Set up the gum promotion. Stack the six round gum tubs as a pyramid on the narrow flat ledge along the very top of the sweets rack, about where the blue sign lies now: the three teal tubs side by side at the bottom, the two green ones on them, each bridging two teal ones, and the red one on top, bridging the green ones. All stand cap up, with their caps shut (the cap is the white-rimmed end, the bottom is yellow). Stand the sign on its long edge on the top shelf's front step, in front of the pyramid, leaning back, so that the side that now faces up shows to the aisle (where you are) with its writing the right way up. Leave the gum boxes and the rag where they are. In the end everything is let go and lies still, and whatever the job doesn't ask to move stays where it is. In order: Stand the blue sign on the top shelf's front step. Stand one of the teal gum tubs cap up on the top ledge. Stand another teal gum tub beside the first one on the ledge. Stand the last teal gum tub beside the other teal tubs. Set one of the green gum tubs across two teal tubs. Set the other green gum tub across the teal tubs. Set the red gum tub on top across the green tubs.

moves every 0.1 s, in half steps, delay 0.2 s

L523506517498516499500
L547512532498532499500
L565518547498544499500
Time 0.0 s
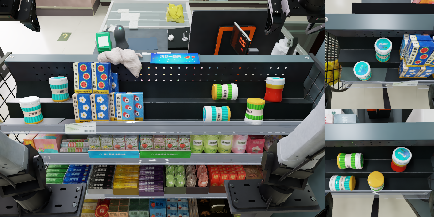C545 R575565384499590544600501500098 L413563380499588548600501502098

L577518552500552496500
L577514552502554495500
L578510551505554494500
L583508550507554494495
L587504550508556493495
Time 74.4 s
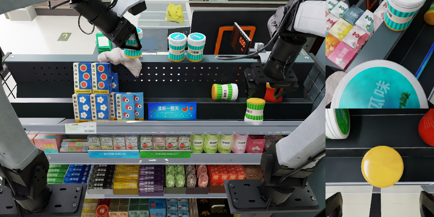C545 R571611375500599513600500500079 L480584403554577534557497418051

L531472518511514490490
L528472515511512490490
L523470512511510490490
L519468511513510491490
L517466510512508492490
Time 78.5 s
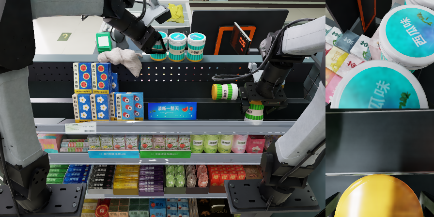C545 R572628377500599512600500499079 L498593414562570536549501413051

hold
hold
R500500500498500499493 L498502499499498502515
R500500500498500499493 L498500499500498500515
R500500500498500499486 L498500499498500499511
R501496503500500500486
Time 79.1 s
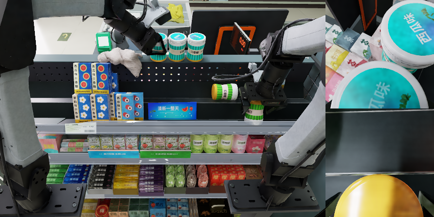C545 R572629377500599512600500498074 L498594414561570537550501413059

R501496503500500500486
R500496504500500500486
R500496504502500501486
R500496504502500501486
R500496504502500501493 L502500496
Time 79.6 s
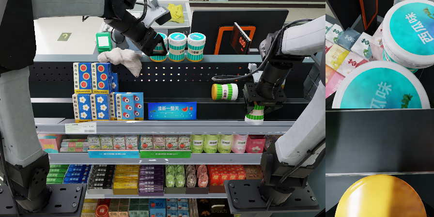C545 R572629377500599511600500498052 L498594414561570537550502414064

R498496504502498501493 L502500496
R499478508502498501493 L488482488
R498460514 L471462481
R495444515504500500490 L460444471
R493440510 L450420469
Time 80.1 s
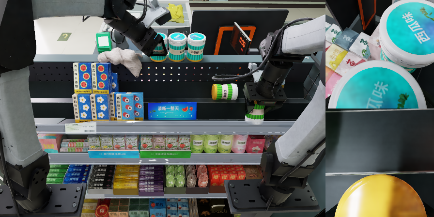C545 R572627377500599511600500498051 L498594413561571535550500413064

R477442492512502499490 L459414469495492491500
R464438484522504499490 L474424471482486486500
R447436481530506501490 L487442470470480480500
R443442481534510502490 L490456469462476478500
R440456493534512507490 L491462467458474477500
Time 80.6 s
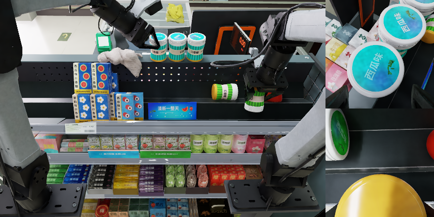C545 R568615380501598520600499498051 L492586409562571533553492416064

R438462505539516511490 L492462470456472476500
R439462519542518514490 L493460473456472476500
R437458529545518516490 L493460473455472478500
R436454535546518521490 L494460473455472478500
R435452537547518528490 L495464472453472477500
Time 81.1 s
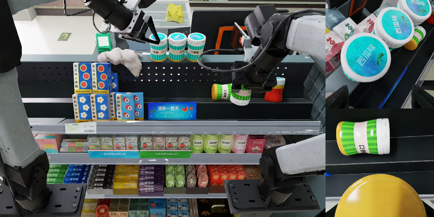C545 R555606378497591541600505496051 L491582405567571523563464431064

R433448536548516535490 L495468472451472478500
R429442536549516537490 L493470473450472480500
R426436537550514540490 L494468475452472480506
R426432537550514540490 L494472475451472482506
R432432535546514545490 L494474475450472484500
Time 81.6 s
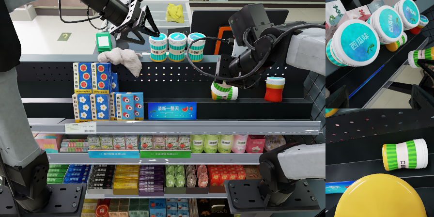C545 R541599380486578560597522494051 L491578401572568515566440456065

R432428533544512548490 L495474476448472483500
R434426530541510551490 L495474476448474483500
R434424525540508553490 L495478476448474483500
R437424522537506554490 L495480476447474485500
R443424520535504553490 L495480478447474485500
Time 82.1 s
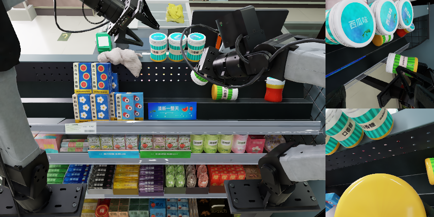C545 R527592383472561574590544498051 L491575397577564508564424487070

R450426519533504552490 L495480478447474485500
R454426514534504551490 L495478478447474487500
R451426511532502552490 L495478478445476486500
R446422508528500554490 L494478475444476488500
R447420507526498555490 L495476478444476488500
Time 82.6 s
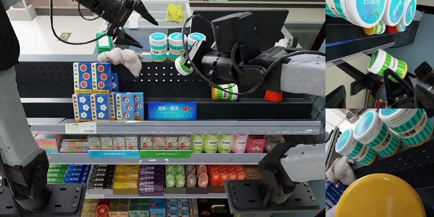C545 R517586385459543581576565504051 L490573393581559501557421521070

R452424505524496555490 L494480480446476489500
R468436503520498544490 L496482485460482491500
R471440500519498541490 L496484485462484492500
R470442498518496539490 L494486484462486492500
R471446496519494537490 L494486484462486492500
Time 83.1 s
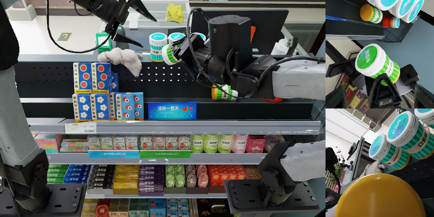C545 R509579386450526583559580511051 L490571390585553496548428550070

R482454496516496529490 L493486481458484492500
R491458496514498522490 L492486479451482491500
R494462495514498517490 L492488474444480492500
R495468496511498514490 L490488474440480493500
R495472496511498514490 L491488472438480492500
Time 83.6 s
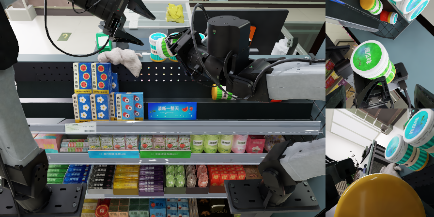C545 R505575386447517583549586514051 L490568389588548493539439569070

R496476494510498511490 L491486472439480490500
R496476494508498510490 L492490474453486492500
R497478497507498508490 L492488479469492495500
R501480498506500507490 L495484482485496495500
R503486499505500504490 L494484484490496498500
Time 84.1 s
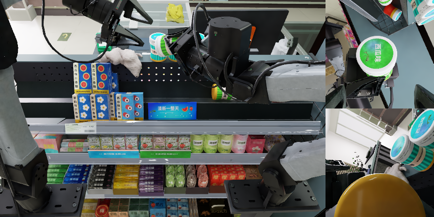C545 R504574385446514583546587516051 L489569387590542489529461588070

R503494499 L493486486494498499500
L491488485
L493488486
R500504500 L496488489
R500504500 L499492493
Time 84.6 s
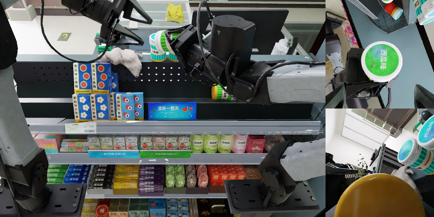C545 R504571385445509583543588519051 L489568386591540488527466590070

R500504500
hold
L499504502
L501504503
hold
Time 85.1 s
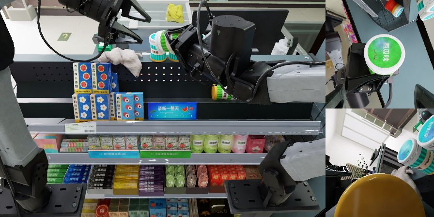C545 R504571385445509583543588519051 L488566385591540488527466590070

hold
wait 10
L524510506501504498500
L550520511502508496500
L560524512502508496500
L564526505501506498500
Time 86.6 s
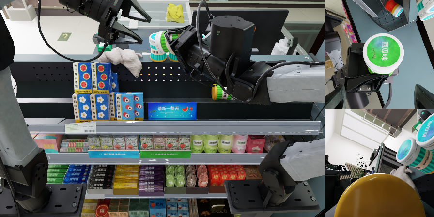C545 R504571385445510583544588519051 L489566385591540488527466590070

L554518502
L546512505
L537510506504496500500
L532508508506496501500
L525504507506496501500
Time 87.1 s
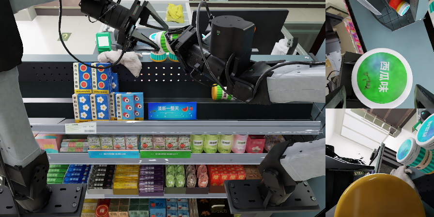C545 R504571385445510583544588519051 L500572384591538483531468590070

L524498506509496500500
L520500505506496501500
L521502503506496501500
L521498503508496501500
L516496503509498500500
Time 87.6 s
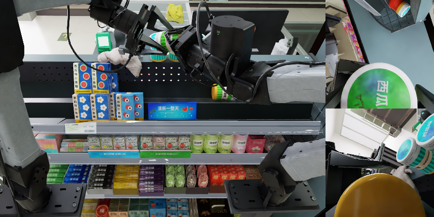C545 R504571385445510583544588519051 L504574384591538483530469590070

L510492502509498500500
L505492504509496500500
L504494502506496501500
L504492502508498501500
L504488502508498501500
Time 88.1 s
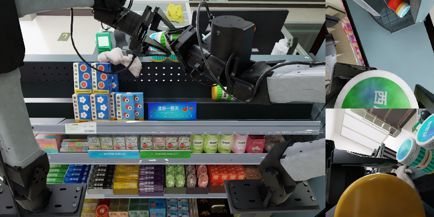C545 R504571385445510583544588519051 L506575385591538483530469590070

L502486501509498500500
L502484501507498499500
L500486500505500498500
L500494500
hold
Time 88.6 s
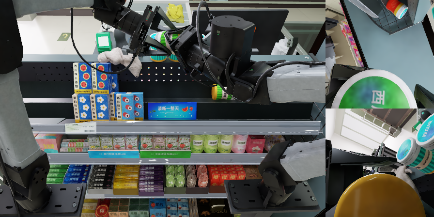C545 R504571385445510583544588519051 L506574385591539485529466590070

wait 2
L503502497500500500493
L502502495500500500493
L502502495500500500486
L500502496500500500486
L499502497500500500486
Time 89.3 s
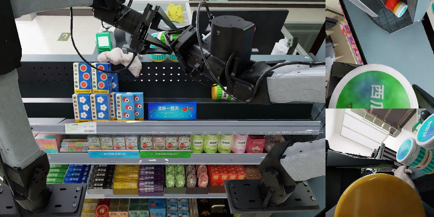C545 R504571385445510583544588519051 L507574384591539485529465589061

L498502499500498500486
L498502499500498500493
L498502499500498500493
L498502499500500500493
hold
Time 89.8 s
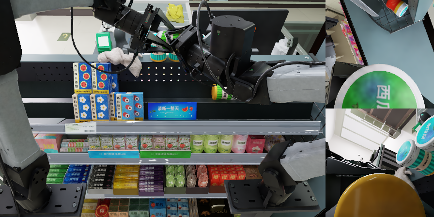C545 R505571385446509584544588519051 L507574384591539485529466589052

hold
hold
R498502499500500500526
R500502500500500500526
R500502500500500500518
hold
